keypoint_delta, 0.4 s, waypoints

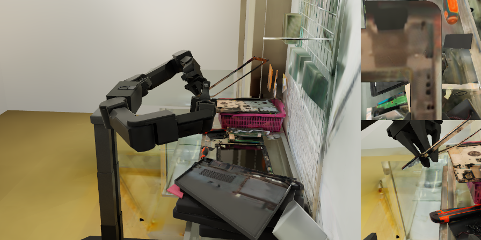R 94 513 1615, -2 13 99, 99 11 1, 57. L 99 554 1830, 27 63 -73, -75 61 25, 17. Base. Camera 759, 0 34 94, 100 0 0

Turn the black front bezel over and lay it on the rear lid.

R506519536474416484482412504 L499502503497455465460467469 B500500500
